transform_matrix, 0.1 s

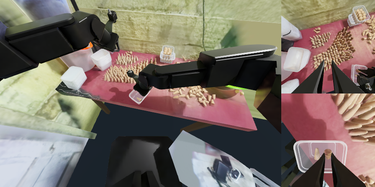R 480 18 34, 10 14 -99, 79 -61 -1, 15. L 642 150 192, 51 -27 -82, -47 -88 0, 19. Base. Camera 218 26 465, 51 0 -86, 0 -100 0
right matrix: 0.604 0.791 0.096 0.480 0.779 -0.612 0.139 0.018 0.169 -0.009 -0.986 0.034; gripper: 0.015
left matrix: 0.722 -0.472 0.505 0.642 -0.388 -0.882 -0.269 0.150 0.572 -0.002 -0.820 0.192; gripper: 0.019
base: 0.000 0.000 0.000

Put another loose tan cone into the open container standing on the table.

right matrix: 0.606 0.790 0.094 0.480 0.778 -0.613 0.138 0.018 0.167 -0.010 -0.986 0.030; gripper: 0.010
left matrix: 0.722 -0.472 0.505 0.642 -0.388 -0.881 -0.269 0.149 0.572 -0.002 -0.820 0.192; gripper: 0.020
